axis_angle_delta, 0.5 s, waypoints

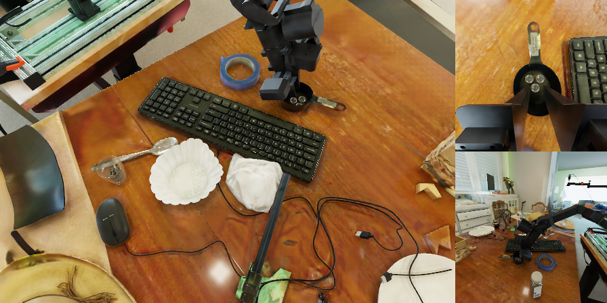R 587 185 47, 46 14 -88, 30 -96 0, 21. Camera 777 -260 621, -31 33 -89, 74 67 -1

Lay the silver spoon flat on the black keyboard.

position: 0.0 0.0 3.2; gripper: 2.1
